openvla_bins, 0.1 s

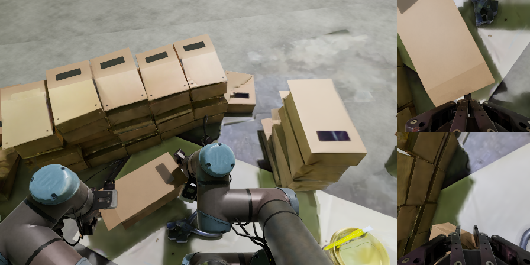R -46 125 858, -30 22 93, 65 76 3, 30. L -297 242 761, -8 48 88, 12 88 -47, 1. Camera 871, 0 -58 -81

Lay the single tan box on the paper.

129 126 132 129 126 126 87 131 128 131 130 126 126 1
